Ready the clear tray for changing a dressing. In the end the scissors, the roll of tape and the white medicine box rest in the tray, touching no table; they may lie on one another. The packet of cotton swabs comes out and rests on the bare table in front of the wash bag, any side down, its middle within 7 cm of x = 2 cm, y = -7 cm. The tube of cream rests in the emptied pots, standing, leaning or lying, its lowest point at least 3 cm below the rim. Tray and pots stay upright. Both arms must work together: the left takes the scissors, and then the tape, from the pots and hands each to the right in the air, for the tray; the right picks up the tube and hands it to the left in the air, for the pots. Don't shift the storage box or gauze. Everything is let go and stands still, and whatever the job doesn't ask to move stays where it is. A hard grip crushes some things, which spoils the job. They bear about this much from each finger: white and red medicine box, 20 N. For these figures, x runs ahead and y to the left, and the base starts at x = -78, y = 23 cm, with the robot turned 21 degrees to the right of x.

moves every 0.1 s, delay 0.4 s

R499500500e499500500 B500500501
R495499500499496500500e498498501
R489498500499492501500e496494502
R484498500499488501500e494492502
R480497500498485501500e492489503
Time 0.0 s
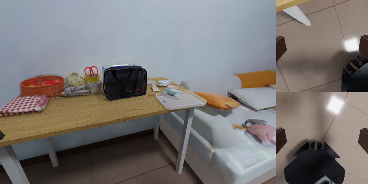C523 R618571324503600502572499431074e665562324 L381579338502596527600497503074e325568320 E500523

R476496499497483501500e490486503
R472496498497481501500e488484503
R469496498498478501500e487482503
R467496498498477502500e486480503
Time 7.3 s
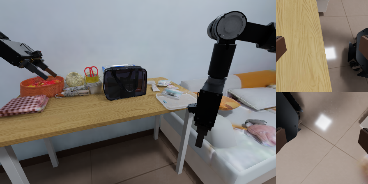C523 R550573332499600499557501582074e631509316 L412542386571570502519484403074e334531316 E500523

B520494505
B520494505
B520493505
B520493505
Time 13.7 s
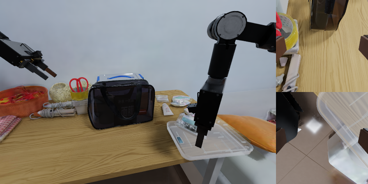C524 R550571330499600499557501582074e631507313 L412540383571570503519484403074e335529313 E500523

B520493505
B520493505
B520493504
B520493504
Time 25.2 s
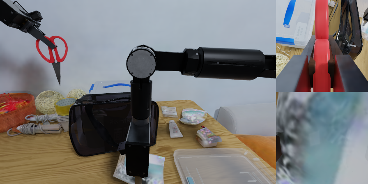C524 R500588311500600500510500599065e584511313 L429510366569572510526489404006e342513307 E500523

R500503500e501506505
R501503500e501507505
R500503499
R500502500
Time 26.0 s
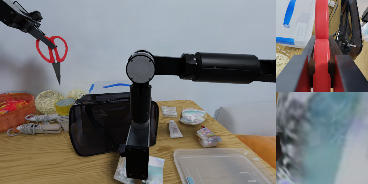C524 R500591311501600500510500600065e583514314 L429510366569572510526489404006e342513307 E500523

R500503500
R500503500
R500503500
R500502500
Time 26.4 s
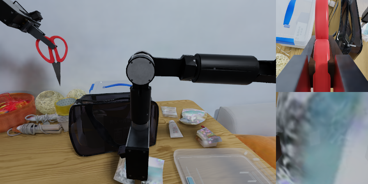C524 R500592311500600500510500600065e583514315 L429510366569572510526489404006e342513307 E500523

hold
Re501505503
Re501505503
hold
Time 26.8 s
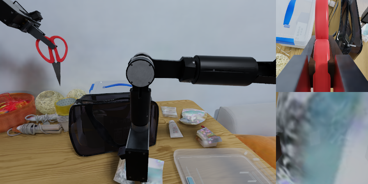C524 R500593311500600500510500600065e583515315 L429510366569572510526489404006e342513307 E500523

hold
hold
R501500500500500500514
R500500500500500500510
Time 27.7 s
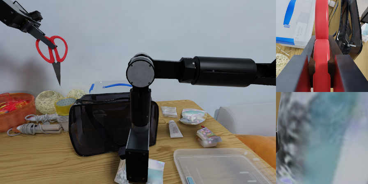C524 R500593311501600500510500600076e583515316 L429510366569572510526489404006e342513307 E500523

R500491500
R500482500
R499470500
R500461500
R499458500
R499458500
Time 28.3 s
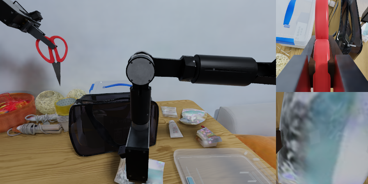C524 R500591311501600499510501599075e583514315 L429510366569572510526489404006e342513307 E500523

R499477500
R499495500
hold
hold
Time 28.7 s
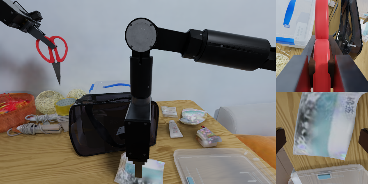C524 R501574311501600499510501599075e583509311 L429510366569572510526489404006e342513307 E500523

R499497501500502503500e506498500
R495486503499508510500e519494501
R492470506497516517500e534489500
R490454507495522524500e548486498
R491441507493525528500e557485495
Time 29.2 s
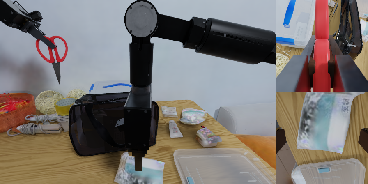C524 R500570311499600499510501599075e584507309 L429510366569572510526489404006e342513307 E500523

R495431506491526529500e561487492
R501428504489524529500e560489489
R505432502489520526500e555493487
R507445501490515520500e542496488
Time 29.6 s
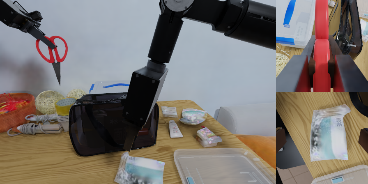C524 R495555314470595498535513593075e599502308 L429510366569572510526489404006e342513307 E500523

R506466500494509512500e525498492
R504488500498503504500e510500497
R501498500
hold
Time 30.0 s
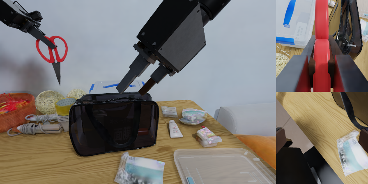C524 R495526315434575501551544574075e622498304 L429510366569572510526489404006e342513307 E500523

hold
hold
L501500499e500500500
L504501498498498500496e501500501
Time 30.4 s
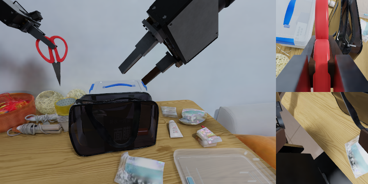C524 R496520315429570502552550569075e627498302 L429510366569572510526489404006e342513307 E500523

L508501497496496499496e502500501
L513501496495496499496e503499501
L516501495494494499496e505498502
L519501493492492499496e505499502
L522502491491492499496e506498502
L525503489490491499496e506498502
L526503488489490498496e506498502
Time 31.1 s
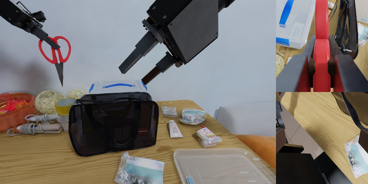C524 R496520315429570502552550569075e627498302 L433511364569571510532482407006e343512308 E500523

L527503486489489498496e506498503
L528504484488489498496e508498503
L530505483487489498496e509498503
L530506482486488498496e510497503
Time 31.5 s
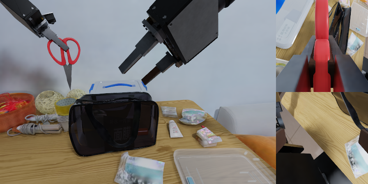C524 R496520315429570502552550569075e627498302 L443511360569572509544468416006e346511309 E500523

L529506481486488499496e509497503
L528506480486489499496e510497503
L528507479487489498496e508498503
L527507478487489498496e508498503
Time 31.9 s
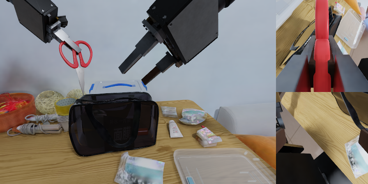C524 R496520315429570502552550569075e627498302 L455513353570571508557452433006e349510310 E500523

L525507478487489499496e509498503
L523508479487490499496e509498502
L522508479488491499496e508498502
L519507480489491499496e507498502
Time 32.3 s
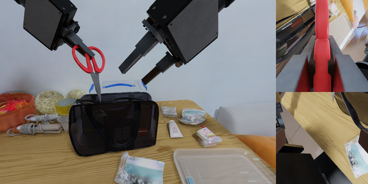C524 R496520315429570502552550569075e627498302 L467515344570571505565438456006e353509311 E500523

L517507482490492500496e507499502
L514506484491494500496e507499502
L512505485492495499496e504499501
L509505488493495500496e503499501
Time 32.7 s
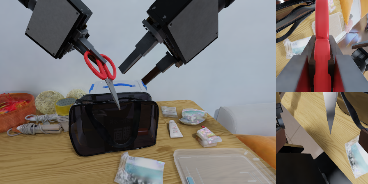C524 R496520315429570502552550569075e627498302 L477518335571571502570431480006e356509312 E500523

L507504492495497500496e503500501
L504502495e502500501
L501501498e500500500
hold
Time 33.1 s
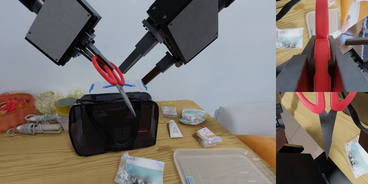C524 R496520315429570502552550569075e627498302 L483521328571571500571429496006e358508312 E500523

hold
hold
hold
R498504500500500500475
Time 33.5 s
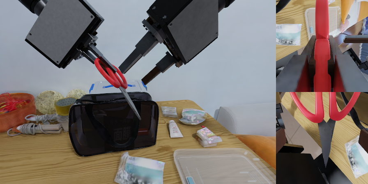C524 R496520315429570502552550569075e627498302 L484521327571571499571429499006e359508312 E500523

R495508500500500501475
R495509500501500501490
R496509499
R497508499
R497507500
R497506500500499500500
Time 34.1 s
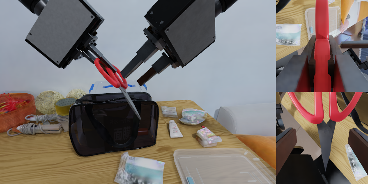C524 R495522315428569502551550570053e627498302 L484521327571571499571429499006e359508312 E500523

R497506500
R498504500
R498503499
R497504499
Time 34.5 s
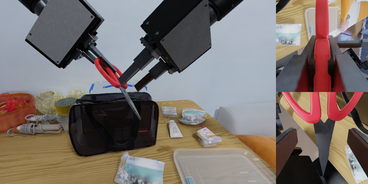C524 R494525315428569503551550570051e627499303 L484521327571571499571429499006e359508312 E500523

R497504500
R498503500
R498503499
R498503499
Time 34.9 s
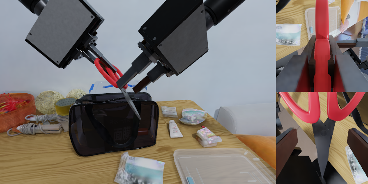C524 R493527315428569502550550571051e626499304 L484521327571571499571429499006e359508312 E500523

R498503500
R498502500
R499502500
R499502500
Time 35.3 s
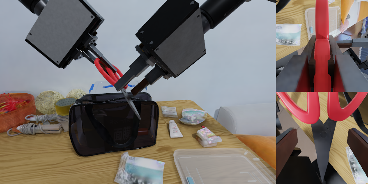C524 R492528314428569502550550571051e626500304 L484521327571571499571429499006e359508312 E500523

R498502499
R498502499
R499503500
R499503500
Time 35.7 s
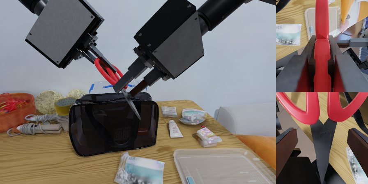C524 R491529314428569502550550571051e625500305 L484521327571571499571429499006e359508312 E500523

R498502500
R498502500
R499502499
hold
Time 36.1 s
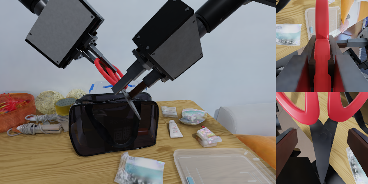C524 R491529314428569502550550571051e625500305 L484521327571571499571429499006e359508312 E500523

hold
hold
hold
R500500500500500500460
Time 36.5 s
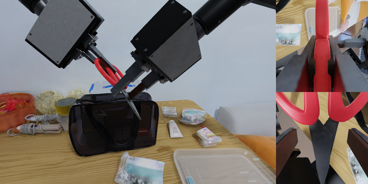C524 R490530314428569502550550571051e625500305 L484521327571571499571429499006e359508312 E500523

R500500500500500500460
R500500500500500500470
R500500500500500500478
R500500500500500500478
R500500500500500500478
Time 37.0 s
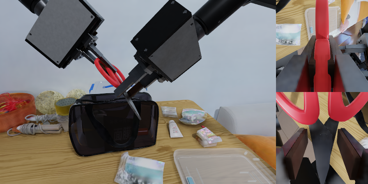C524 R490530314428569502550550571026e625500305 L484521326571571499571429499006e359508312 E500523

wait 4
L500500500500499500535
L500500500500499500535
L500500500500500500518
hold
hold
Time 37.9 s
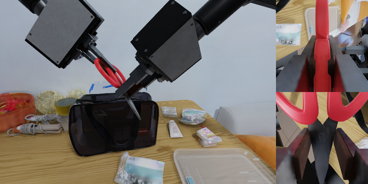C524 R490530314428570502550550571023e625500305 L484521326571570499570429499014e359508312 E500523

hold
L491492500
L483484500
L472471500
L464463500
L479476500
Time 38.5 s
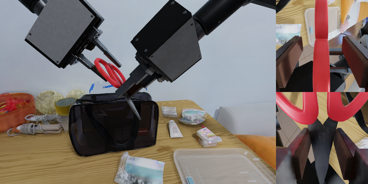C524 R490530314428570502550550571023e625500305 L483521327571571499571429500039e358507312 E500523

L496493500
hold
hold
R506509499502498497490e502501500
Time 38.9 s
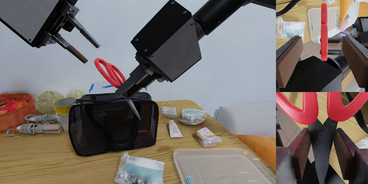C524 R490530314428570502550550571023e625500305 L472510327571571499571429500039e354506309 E500523

R525533497507493490490e509504502
R550559495511485482490e519508503
R573576492513479475490e526512504
R590584489514474471490e530515504
R599580488512471471490e532517504
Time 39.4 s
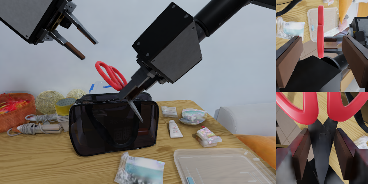C524 R493534313431573502550545574023e626501305 L471509327571570499570429500039e354506308 E500523

R600570487509471472490e531517502
R592555487505473475490e527515501
R573538489502479480490e521512500
R544521494501488488490e512507500
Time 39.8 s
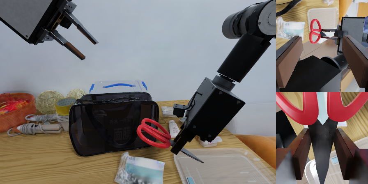C524 R527567309465594500531512594023e636505306 L471509327571570499570429500039e354506308 E500523

R515508498500495496490e505503500
R503502500
hold
hold
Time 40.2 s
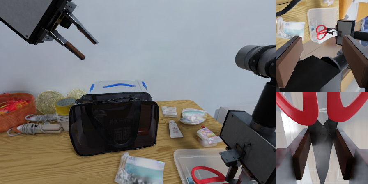C524 R561588303498600499497501600023e646511307 L471509327571570499570429500039e354506308 E500523

hold
hold
L499501500e500500500
L498502502501501500500e498501500
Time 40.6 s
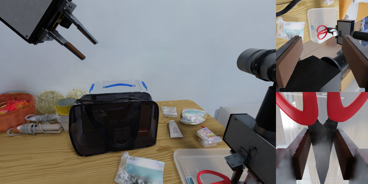C524 R564589303500600499495501600023e647511306 L471509327571570499570429500039e354506308 E500523

L496503505503503500500e497502500
L493505507505504500500e495504501
L491506510506505500500e493506502
L489508512506506500500e492507502
L487509514507507500500e490508501
L485511515509508500500e489509501
L484512516510509500500e487511501
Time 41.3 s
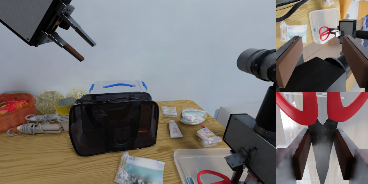C524 R564589303500600499495501600023e647511306 L469510329571570500570429492039e352507308 E500523

L483514517510510500500e487512501
L481515518511510500500e486513501
L480517518512511500500e485513500
L479518518512511500500e485514500
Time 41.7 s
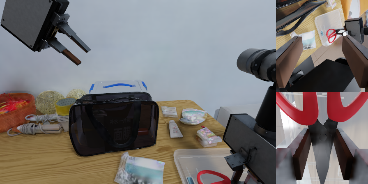C524 R564589303500600499495501600023e647511306 L464514335571570500568431474039e348510309 E500523

L478519518512511500500e484514500
L477520518512512501500e485514499
L477521517512512501500e485515499
L477522516513512500500e484516498
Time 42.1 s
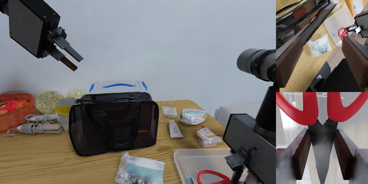C524 R564589303500600499495501600023e647511306 L456521343571570501561438451039e342515309 E500523

L476524515513513500500e483516497
L476524514512513501500e485515497
L477524513512512501500e486515497
L478524512512512500500e486515496
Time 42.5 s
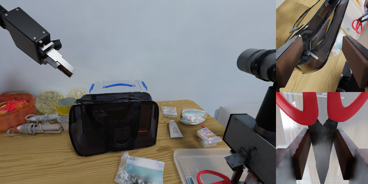C524 R564589303500600499495501600023e647511306 L446529350571570501550450429039e335521309 E500523

L478524511511511500500e486515496
L479523510510511501500e488514496
L480522508510511501500e489513496
L481521507510510500500e488513495
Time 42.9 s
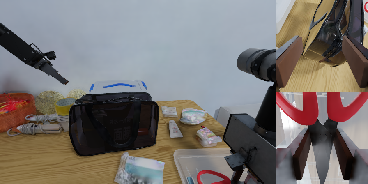C524 R564589303500600499495501600023e647511306 L436539356571570501534467412039e329528308 E500523

L482521506509509500500e489512495
L484519505508509500500e491510496
L486517504507508500500e492509496
L488515503506506500500e493508497
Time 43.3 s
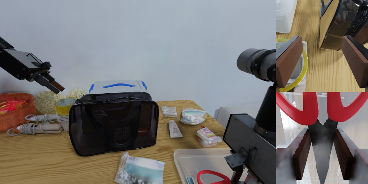C524 R564589303500600499495501600023e647511306 L428549361571570500518482403039e324533306 E500523

L490513502505505500500e494507497
L491511502504505501500e496505498
L494508501502503501500e498504499
L497504500501501500500e498503499
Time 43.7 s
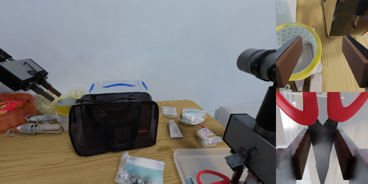C524 R564589303500600499495501600023e647511306 L421556363571570500505494400039e320537305 E500523

L499502500e499501499
hold
hold
hold
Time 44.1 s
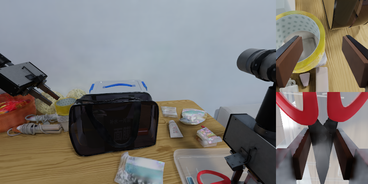C524 R564589303500600499495501600023e647511306 L418560363571571499500499400039e318539304 E500523

hold
R500502500 L504503501
R500503500 L508506502
R500504500501501500490 L508507502499501501500
R500504501 L507506501
L505504501
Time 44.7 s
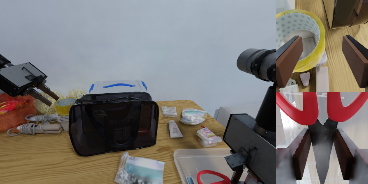C524 R564589303500600499495501600023e647511307 L418560363571571500500500400039e318540304 E500523

R500502500 L504505500
R500503500 L504506500
R500504500e501496496 L504506500
R500504500e501495495 L504506500
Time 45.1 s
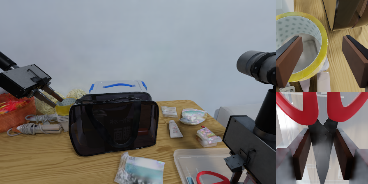C524 R564591303500600500495500600023e647512307 L422562364570571499499499400039e319540305 E500523

R501503500 L503506500
R500503500 L503505500
R500503500 L503504500
R500502500 L502504500
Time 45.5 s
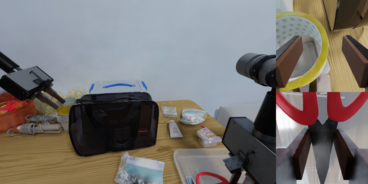C524 R564592303500600500496500600023e647511306 L423564364570571499499499400039e320540306 E500523

R500502500 L502504500
R500502499 L502503500
R500502499e501495496 L502503500
Re500495495 L502503500
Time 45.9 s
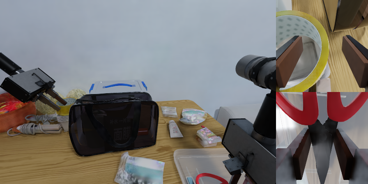C524 R564593303500600500495500600023e647511306 L425566364570571498499499400039e320541306 E500523

R501501501 L501503500
R500502500 L501502500
L501502500
R500501500 L502503500
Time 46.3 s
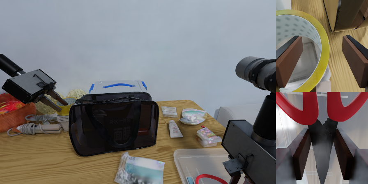C524 R564594303500600500495500600023e647510305 L425567364570571498499499400039e320541307 E500523

R500501500 L502503500
R500502500 L501503500
Re500495495 L501502500
R500502500e500494494 L501502500
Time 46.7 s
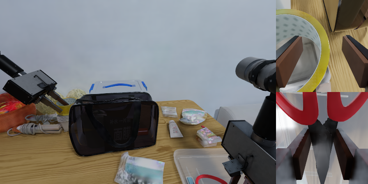C524 R564594303500600500495500600023e647510305 L426568364570571498499499400039e320541307 E500523

L501503500
L501503500
hold
hold
